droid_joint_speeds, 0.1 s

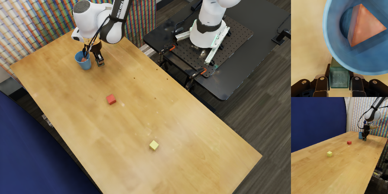R joints -36 34 7 -119 -7 154 -12, 508 -280 28, 0 0 -100, -22 -98 0, 28. Camera 763 373 892, -30 -34 -89, -74 67 0

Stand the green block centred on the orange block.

[0.27, -0.27, 0.03, -0.11, 0.05, -0.15, 0.28, 1.00]
